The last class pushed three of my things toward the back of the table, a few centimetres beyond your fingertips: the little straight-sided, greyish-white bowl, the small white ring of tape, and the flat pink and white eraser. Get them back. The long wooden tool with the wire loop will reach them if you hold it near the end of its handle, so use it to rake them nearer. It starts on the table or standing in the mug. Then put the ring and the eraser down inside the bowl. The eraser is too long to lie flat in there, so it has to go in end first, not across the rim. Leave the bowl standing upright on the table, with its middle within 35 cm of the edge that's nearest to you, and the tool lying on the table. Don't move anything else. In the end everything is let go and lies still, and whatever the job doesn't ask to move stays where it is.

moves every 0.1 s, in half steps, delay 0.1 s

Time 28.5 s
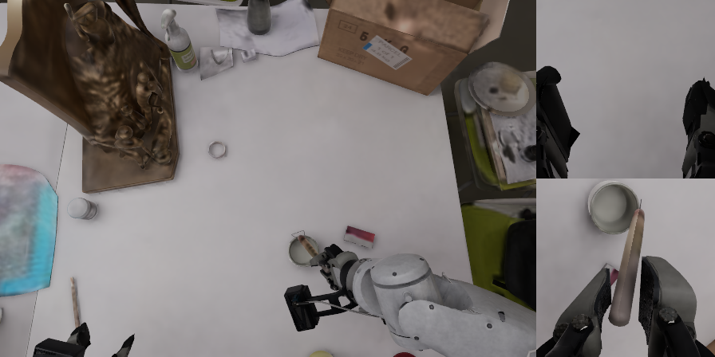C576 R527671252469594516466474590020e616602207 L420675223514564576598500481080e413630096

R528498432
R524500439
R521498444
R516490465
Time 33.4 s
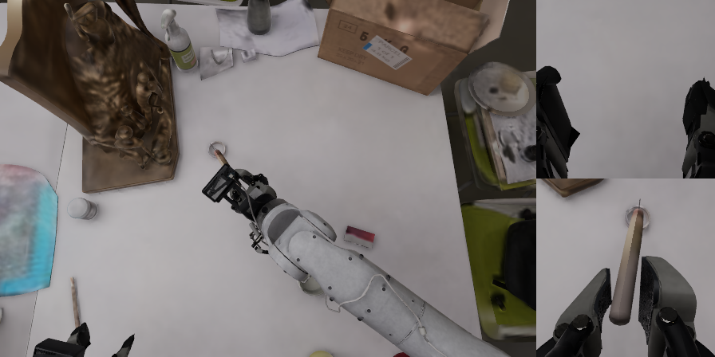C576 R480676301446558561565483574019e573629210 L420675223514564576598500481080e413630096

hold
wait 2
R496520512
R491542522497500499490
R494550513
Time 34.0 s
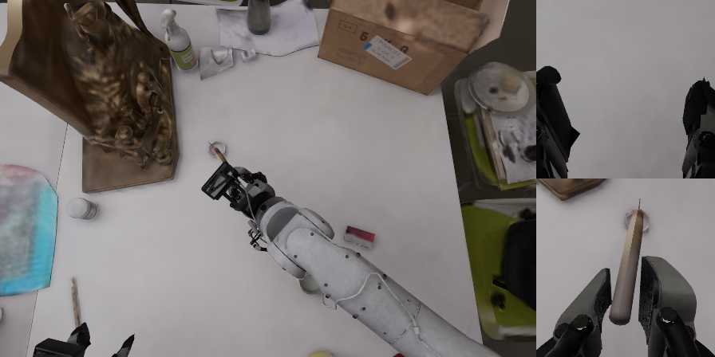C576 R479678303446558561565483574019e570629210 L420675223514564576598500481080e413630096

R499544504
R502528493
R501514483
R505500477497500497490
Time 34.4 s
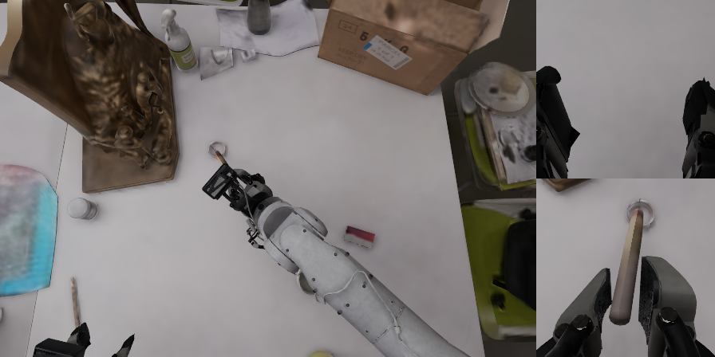C576 R479685303447559561566484574019e564631207 L420675223514564576598500481080e413630096

R507496472494498496490
R510488467492496496490
R515484463490498495490
R518480460489498493490
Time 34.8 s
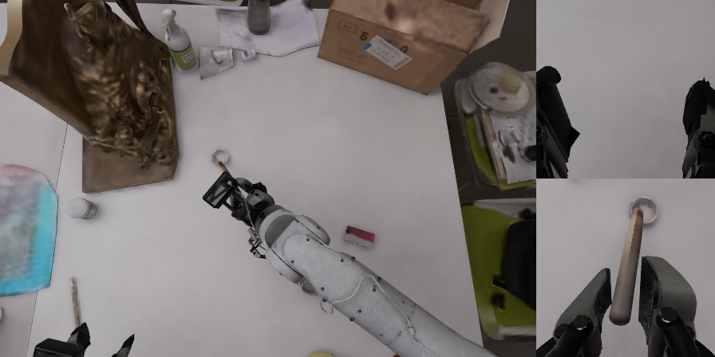C576 R480685296448564557565485575019e572631210 L420675223514564576598500481080e413630096

R518478454489496493490
R521480449490496495490
R522482446492496494490
R524488441494496496490
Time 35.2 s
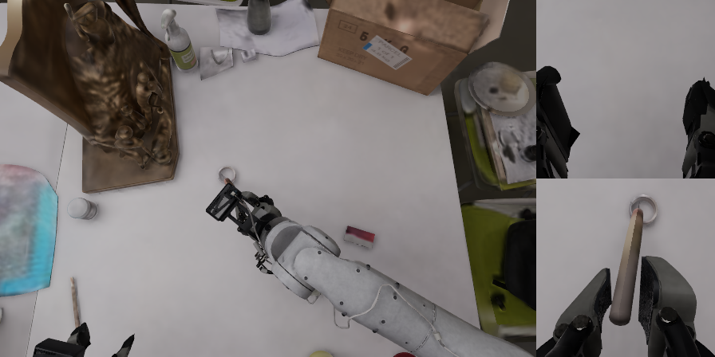C576 R484682288450570552563488577019e580629211 L420675223514564576598500481080e413630096

R528492438e560518497
R531500435500496500490e563526492
R528502432
R529502431498494501490
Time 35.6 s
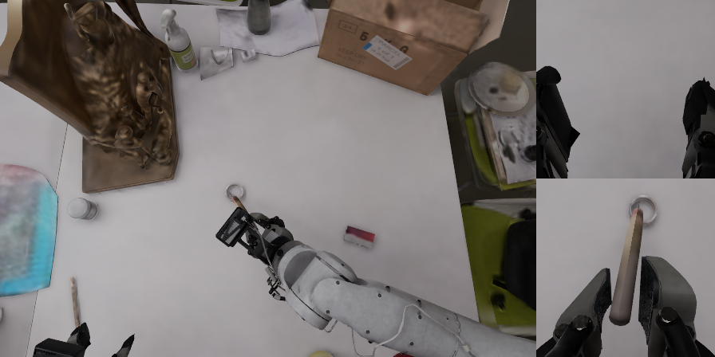C576 R490680274450571549561489578019e593632211 L420675223514564576598500481080e413630096

R530502433
R531504435
R530504433499496498490
R529502431
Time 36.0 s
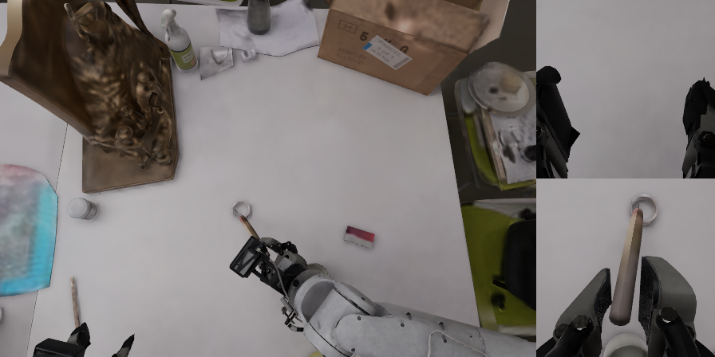C576 R496680261449571548560489580019e604633209 L420675223514564576598500481080e413630096

R530502433500496500490
R529502431e544518479
R532504432499496498490e541518478
R529502431
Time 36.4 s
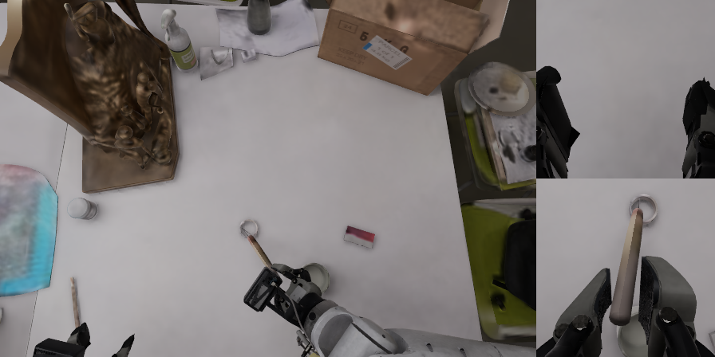C576 R502680248448572547558489581019e612635205 L420675223514564576598500481080e413630096

R530500433500496500490
R530504433
R530504433500496500490
R529504435
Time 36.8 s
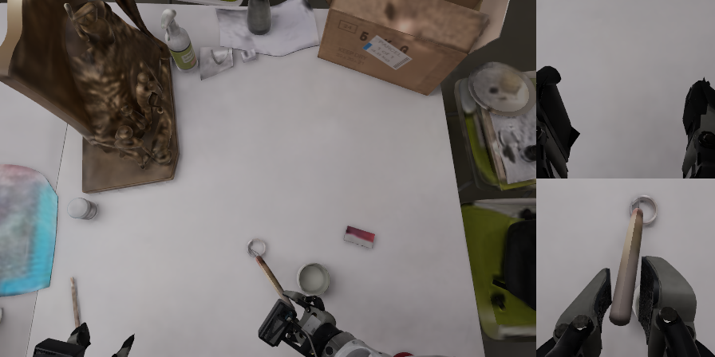C576 R508680234447571546556489582019e620636201 L420675223514564576598500481080e413630096

R528504440497496499490
R522500452
R516494465e516510484
R505474490e503506495
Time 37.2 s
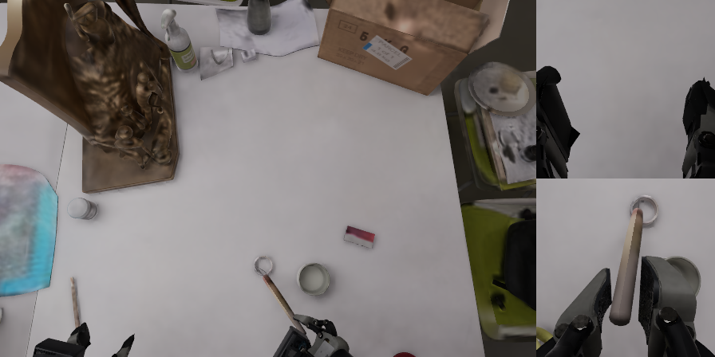C576 R513680224446572545554489583019e625636198 L420675223514564576598500481080e413630096

R497456509
R492450520
R493458517
R497476509
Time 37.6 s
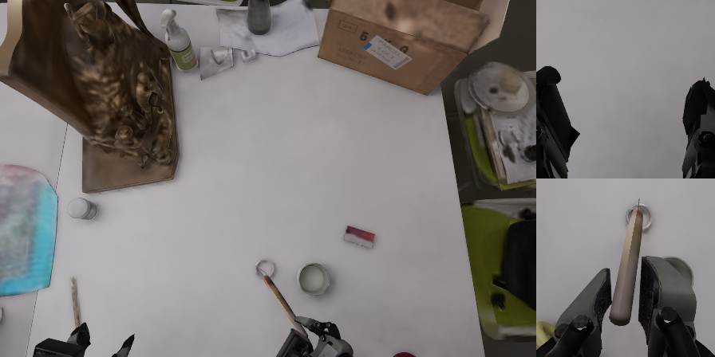C576 R512672225446572544555490583019e624635199 L420675223514564576598500481080e413630096

R499492504
R500500500
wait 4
R494506527509496501490
R489514554515494501490
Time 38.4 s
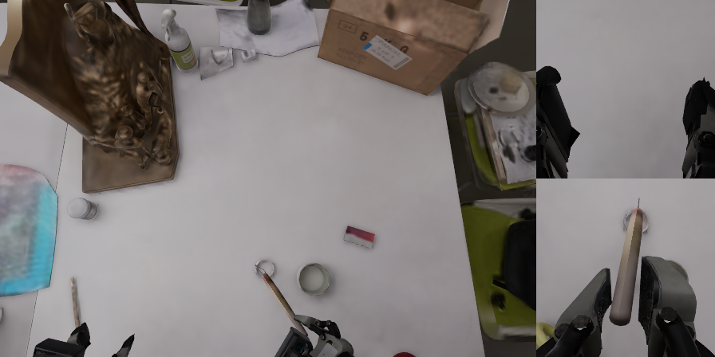C576 R511670227446571545554488584019e624634200 L420675223514564576598500481080e413630096

R493520566515496501490
R493520566517496501490
R491520566517496501490
R490522565515496501490
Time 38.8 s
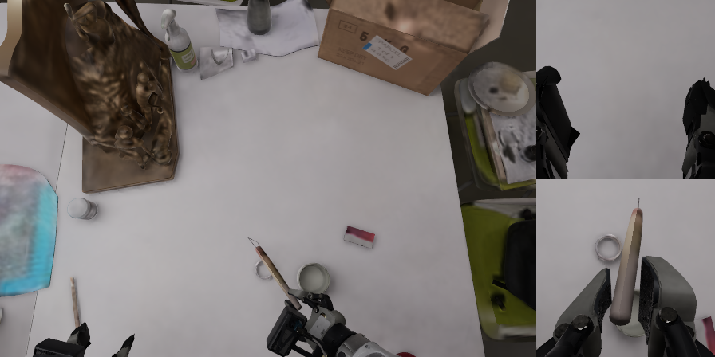C576 R510673239443565551551479584019e624635200 L420675223514564576598500481080e413630096

R490520565516496503490e491522497
R490520565518496502490e489522498
R489524563515496501490
R489528563515496501490
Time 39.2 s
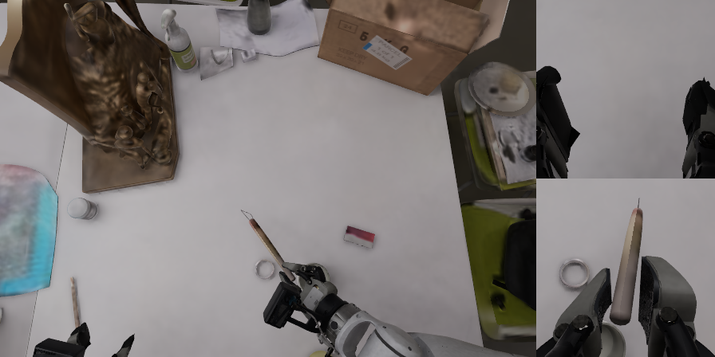C576 R507676254440556557547468582019e621638199 L420675223514564576598500481080e413630096

R491534560515496501490
R492538558515496501490
R492538558515496501490
R490540558513496502490
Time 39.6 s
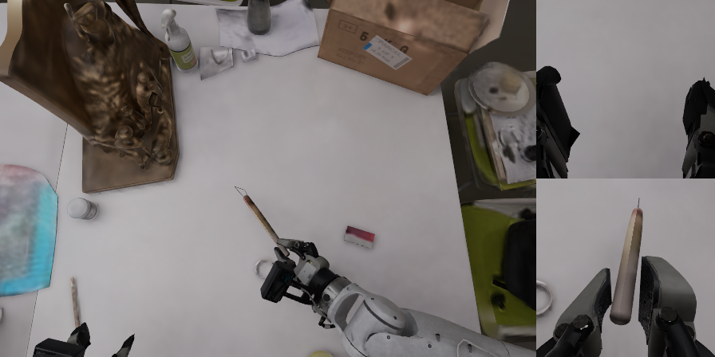C576 R504682267437548561545459579019e617641200 L420675223514564576598500481080e413630096

R489540556513496502490
R492540558515496499490e466528501
R492540558515496499490e462528500
R492538558513498502490
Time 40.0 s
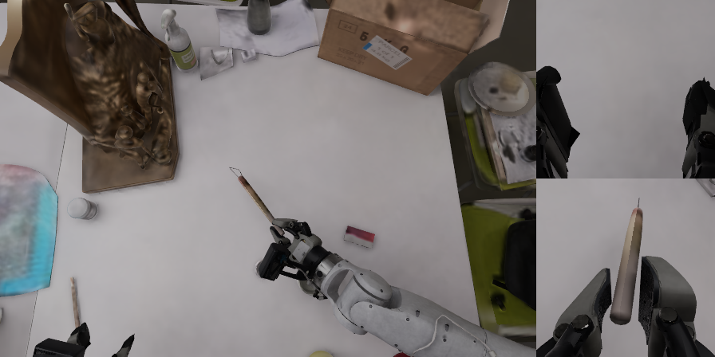C576 R502689279434540563542450576019e611645201 L420675223514564576598500481080e413630096

R493544547511498502490
R494552534509498501490
R504560518
R514562510
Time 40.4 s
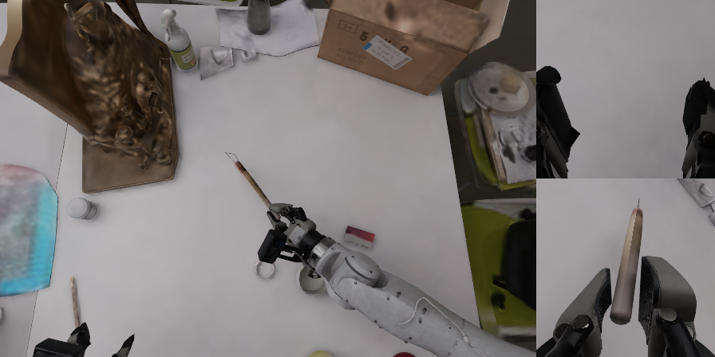C576 R501698288432534565542445572019e604649201 L420675223514564576598500481080e413630096

R527560510
R534558512
R540558512
R541560509
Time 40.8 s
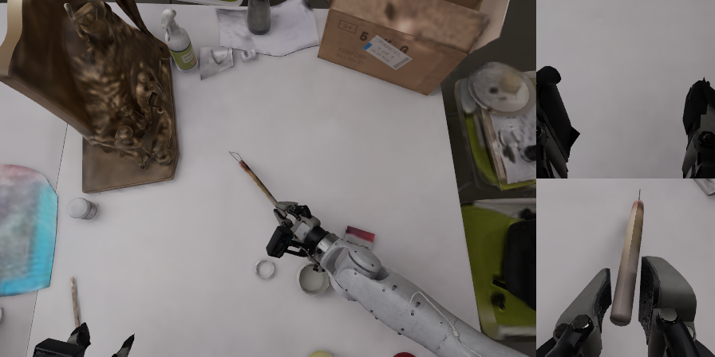C576 R506708291432533565542445572019e601652200 L420675223514564576598500481080e413630096

R541558509
R537552509
R525540506
R520534504
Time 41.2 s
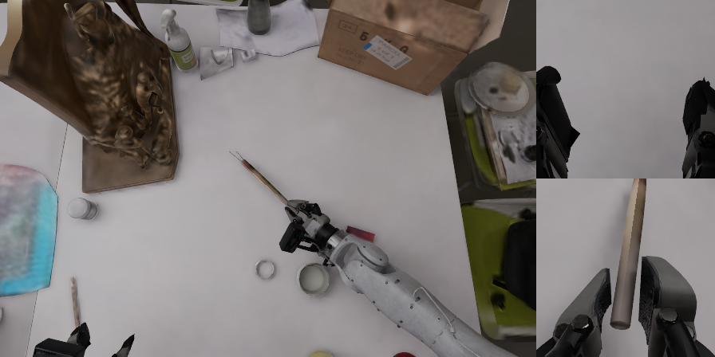C576 R513717293432534565542445572020e599655199 L420675223514564576598500481080e413630096

R516528503
R515528501
R513522500
R510520499
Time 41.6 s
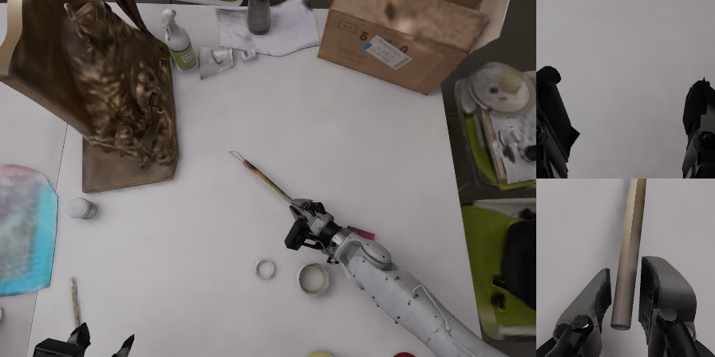C576 R516721295432534565542445572019e596656198 L420675223514564576598500481080e413630096

R508516497
R508516497
R508516497
R510518499
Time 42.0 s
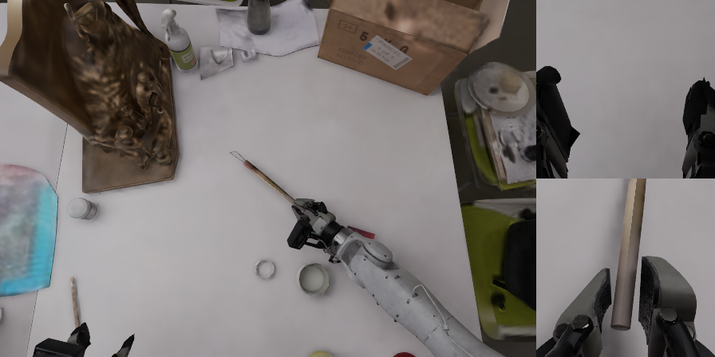C576 R518723295432533565542445572019e595656198 L420675223514564576598500481080e413630096

R508516497
R503512497499500498527
R501508496499498498527
R499504496500498500522
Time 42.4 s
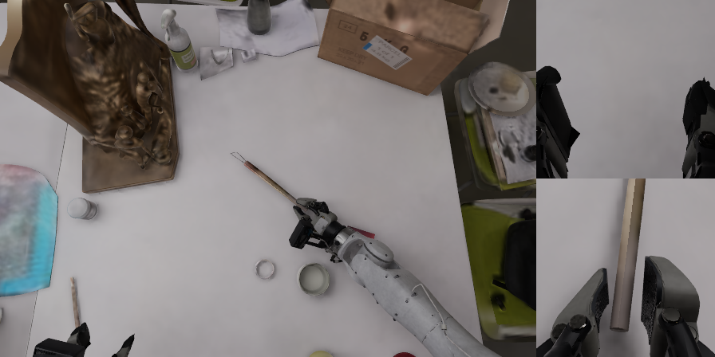C576 R519725295432534565542445572032e594657198 L420675223514564576598500481080e413630096

R499502498500500500505
hold
hold
hold
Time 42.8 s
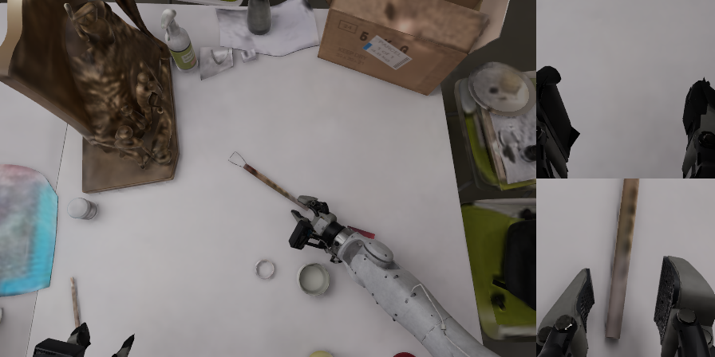C576 R519726295432534565542445572045e595657198 L420675223514564576598500481080e413630096

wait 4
R513484489
R526468476
R528450478
R519440481
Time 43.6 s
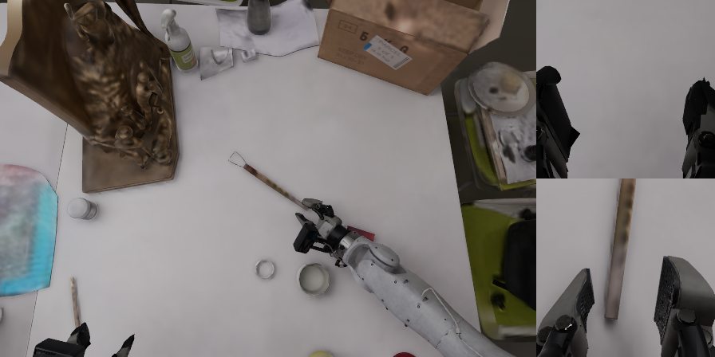C576 R522722292433535565542445572045e603655197 L420675223514564576598500481080e413630096

R511428488501498502488
R506422494503500501488
R501436497503500501490
R499456498
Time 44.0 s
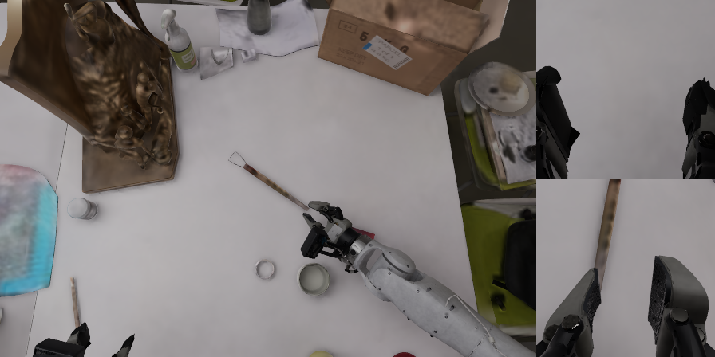C576 R525709289433535565542445572034e615650196 L420675223514564576598500481080e413630096

R502478499
R501490502
hold
hold
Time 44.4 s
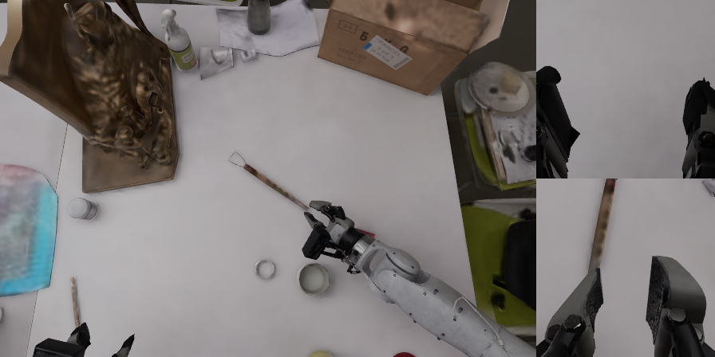C576 R525705289432534565542445572032e617649196 L420675223514564576598500481080e413630096

R497500503497502499500e497498503
R487506504491506499500e486496509
R472514503482508498500e474494517
R460524501473512494500e462492524
R451528493468514492500e453486529
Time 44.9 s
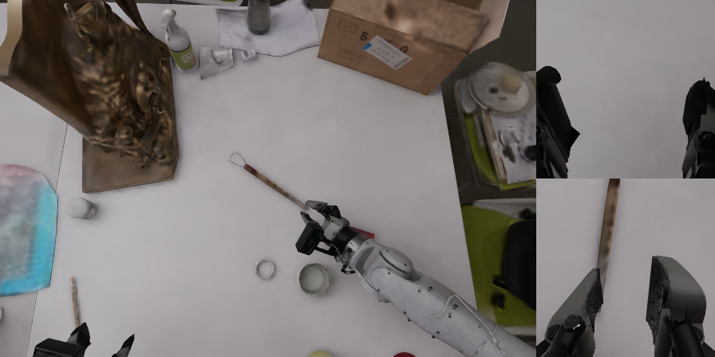C576 R522708290437542565545452575032e613648198 L420675223514564576598500481080e413630096

R442532477463514489500e443482532
R439536462458512487500e437478532
R437534445456508483500e434474531
R440528429455506479500e433472527
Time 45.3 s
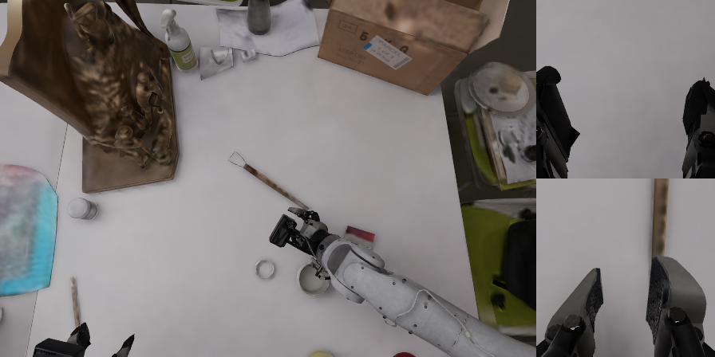C576 R512717283448566554550472582032e602644204 L420675223514564576598500481080e413630096

R447520417454504477500e434470522
R453512412459500478500e439470519
R463506415465498478500e446472514
R474500424470498481500e454476509
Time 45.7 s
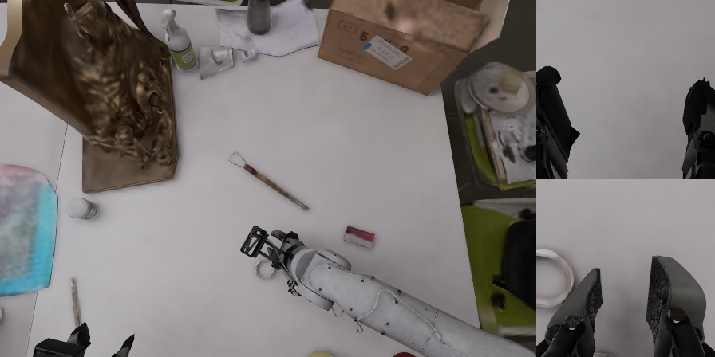C576 R503722267460586532550491586032e591639208 L420675223514564576598500481080e413630096

R483496443478498486500e467480507
R492496469489498491500e480488505
R497498491e492496501
hold
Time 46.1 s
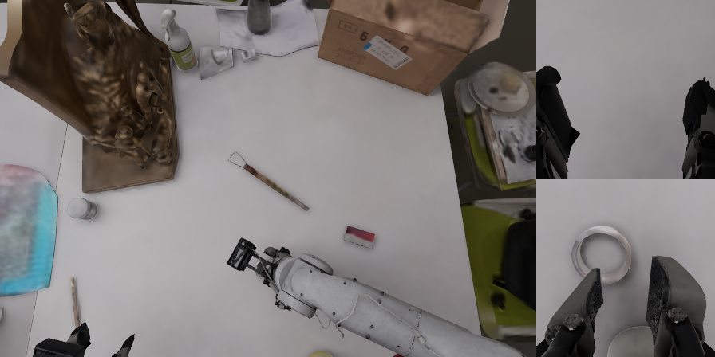C576 R499722254470594516548500588032e583636210 L420675223514564576598500481080e413630096

hold
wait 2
R500522500
R503544501
R504550499
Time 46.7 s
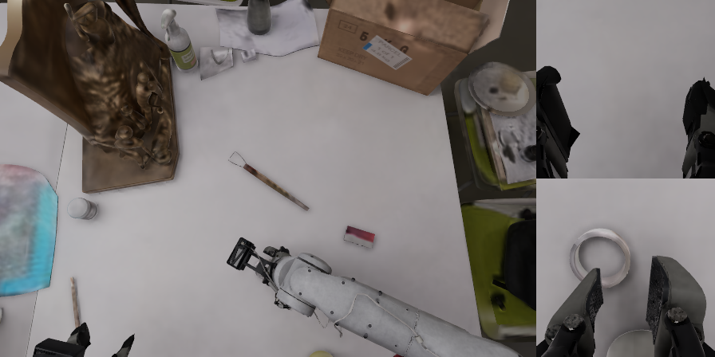C576 R499723255470594517548500588032e583636210 L420675223514564576598500481080e413630096

R501544497
R499530498
R501520497
R500508500500500500469
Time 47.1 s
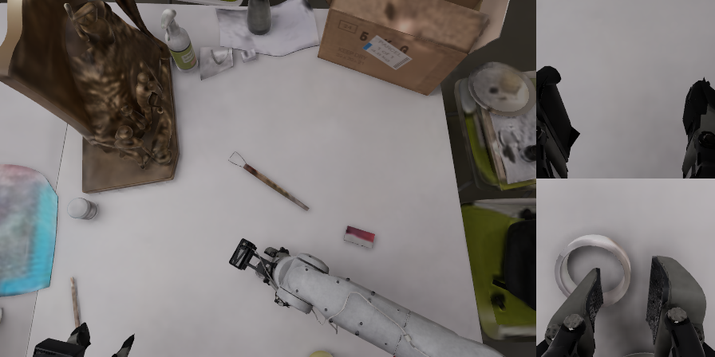C576 R499732255470594516548500588032e580640208 L420675223514564576598500481080e413630096

R500504500500500500469
R499502498500500500482
R499502498500500500495
R499502498500500500495
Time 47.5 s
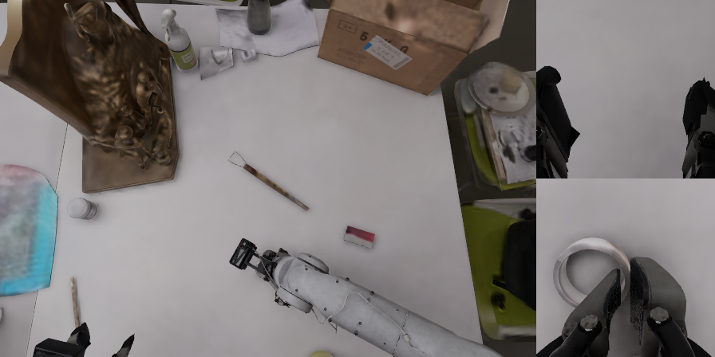C576 R499732255470594516548500588006e579640207 L420675223514564576598500481080e413630096

R499500498500500500495
R504468499
R506434498501500497495
R515422501508502493496
R522428497511502488496
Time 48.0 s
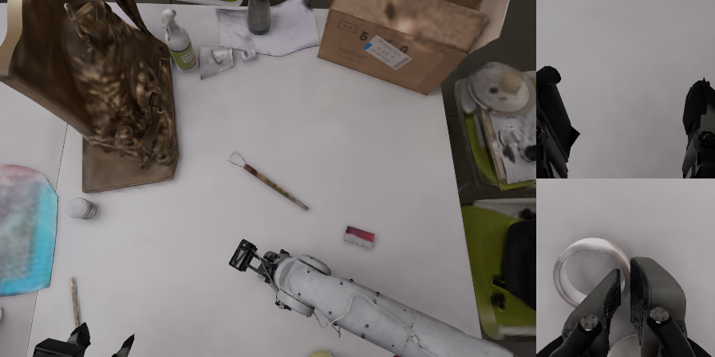C576 R500725254473595517549498587006e583637209 L420675223514564576598500481080e413630096

R539444489513502481496
R547452488516504478496
R552460485517502475496
R552462485516502473496
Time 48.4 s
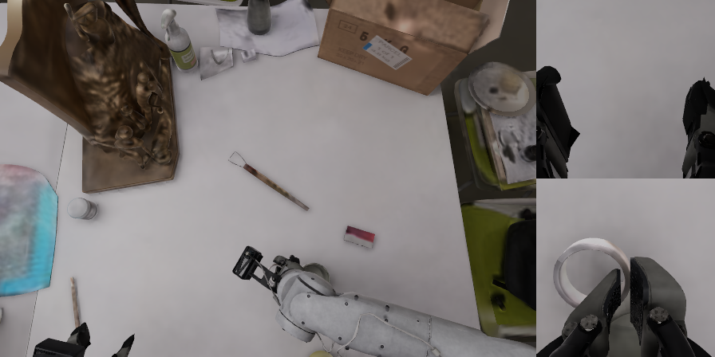C576 R507715252485595526550485585006e587629212 L420675223514564576598500481080e413630096

R556470483516504471496
R556476483518504473496
R551484481518502473496
R543490483515502476496
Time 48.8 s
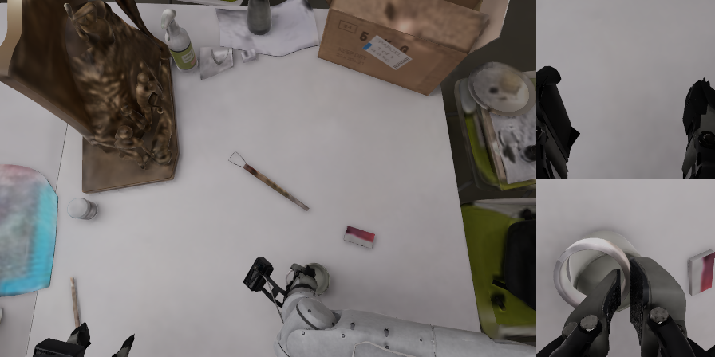C576 R520709248507592539548463580006e587621213 L420675223514564576598500481080e413630096

R534492488511502482496
R520494495505500490496e482466502
R516496497506500492496e479464501
R521492499509502490496
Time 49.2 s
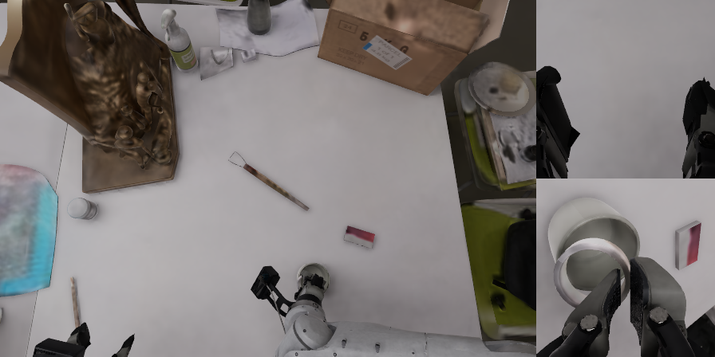C576 R526708245517589543544454577006e584616214 L420675223514564576598500481080e413630096

R519496494507502489496
R515496495506500492496
R511496496504500494496
R510496499e482476498
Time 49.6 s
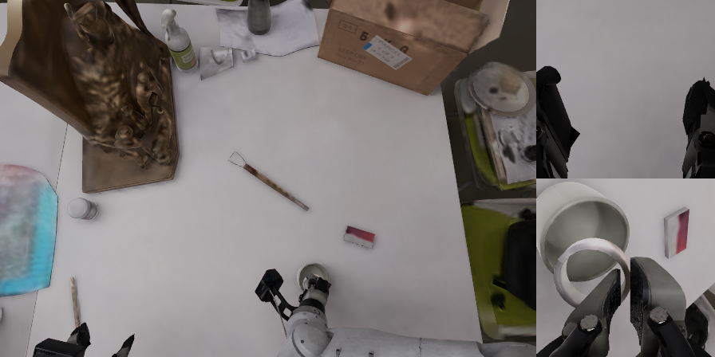C576 R530707244523585548542447574006e581612214 L420675223514564576598500481080e413630096

R510496499503500495496e478472497
R513494502506500492496
R510496499504502494496
R506498498
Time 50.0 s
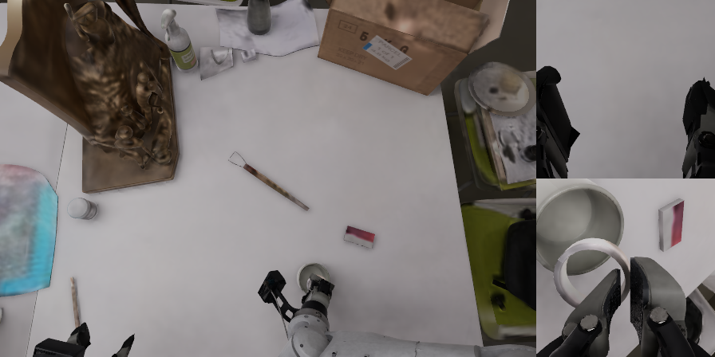C576 R532707244527583550540444572006e578609213 L420675223514564576598500481080e413630096

hold
hold
hold
R493518511
R484540520
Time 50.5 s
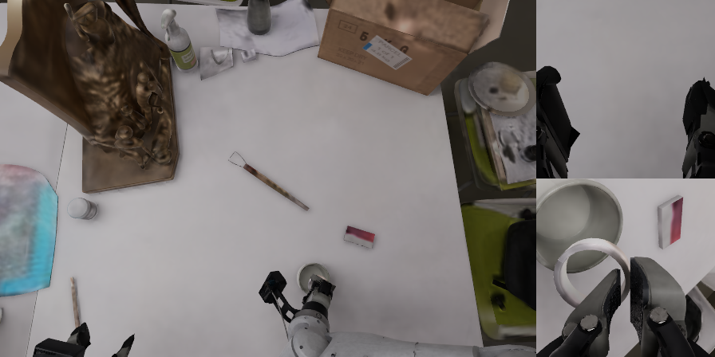C576 R532707244528582550540443572006e578609213 L420675223514564576598500481080e413630096

R489554512
R497554503
R500550500
R499544498
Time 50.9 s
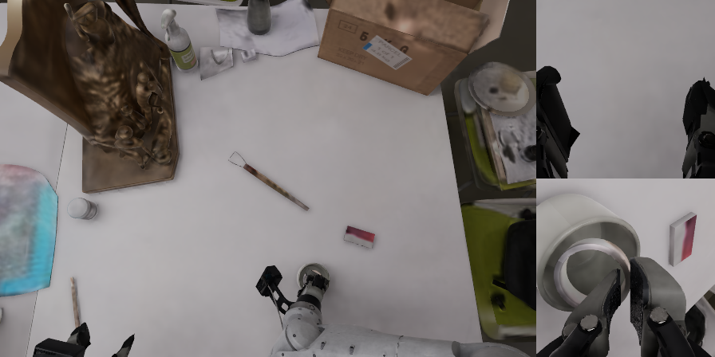C576 R530717247528582550540443571006e574616213 L420675223514564576598500481080e413630096

R499532498
R499520498
R500510500500498500514
R500504500500498500514
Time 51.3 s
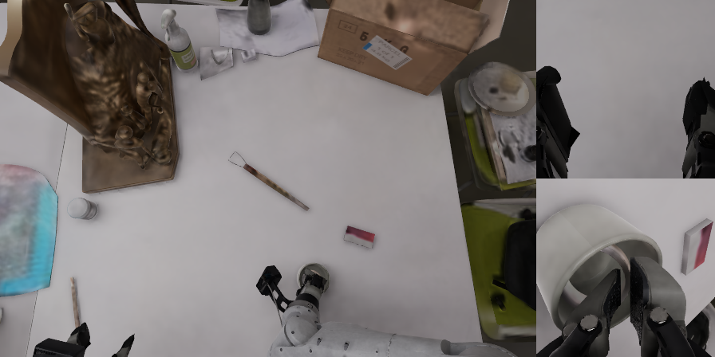C576 R530722246528582550540443572006e573621212 L420675223514564576598500481080e413630096

R500502500500500500510
hold
hold
hold
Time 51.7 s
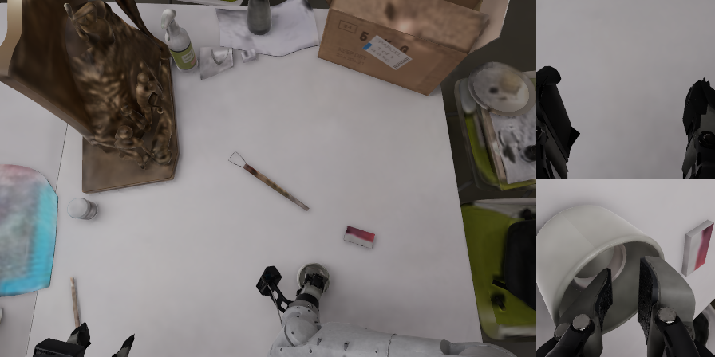C576 R530723246528582550540443572018e573620212 L420675223514564576598500481080e413630096

hold
R499478498
R499456496
R495434497
R497426497
R495420497500500500539
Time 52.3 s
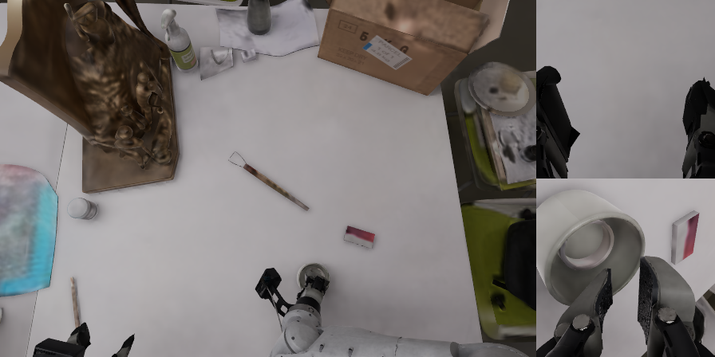C576 R530714245528582550539443572018e574614213 L420675223514564576598500481080e413630096

R497418499500500500539e503428497
R496436501503500501536e498438494
R497454503504498501517
R497478499500500500507
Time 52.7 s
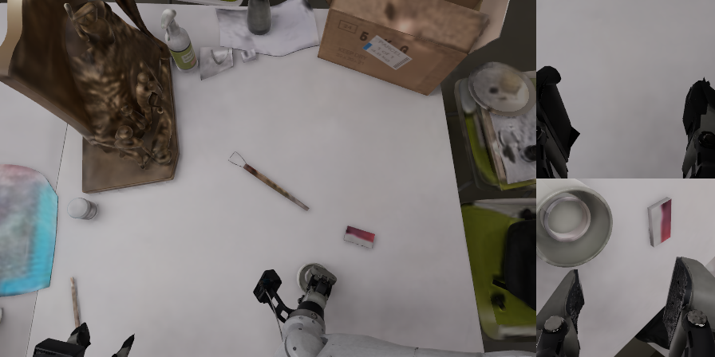C576 R530701245528582550540443572060e575603212 L420675223514564576598500481080e413630096

R500490500
hold
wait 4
R499500503e500502500
R494504508498498501500e503506501
